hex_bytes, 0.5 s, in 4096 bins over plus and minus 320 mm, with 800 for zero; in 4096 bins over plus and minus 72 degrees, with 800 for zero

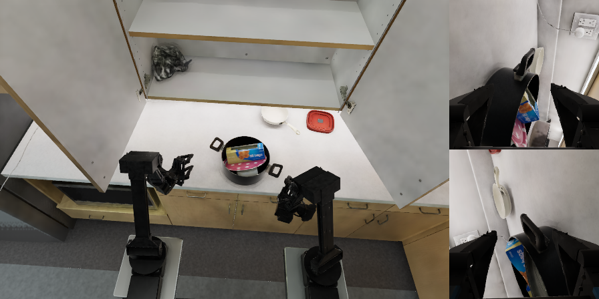R 299 1038 514, 27 44 86, -19 90 -40, 64. L -135 1043 627, 42 34 84, 10 -94 33, 65. Camera 1183, 2 83 55, 100 -2 0

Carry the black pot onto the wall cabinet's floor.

6E589F7CF8F88C480E2007BA80194779F7F184220A
